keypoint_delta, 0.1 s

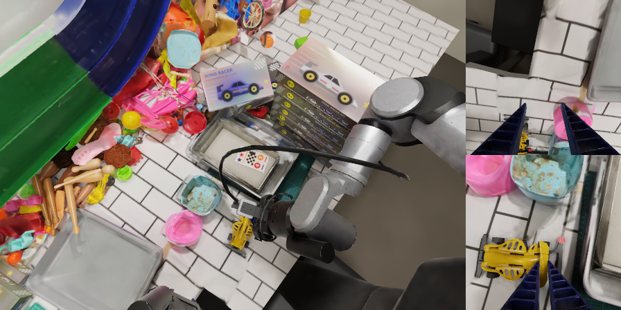R 57 721 69, -48 86 15, 29 0 96, 14. L -121 644 -135, -1 100 -2, -93 -1 37, 51. Camera 771, 1 94 34, 100 -1 0

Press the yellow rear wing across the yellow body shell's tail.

R500505499505500514497500488 L500500500496500502504500498
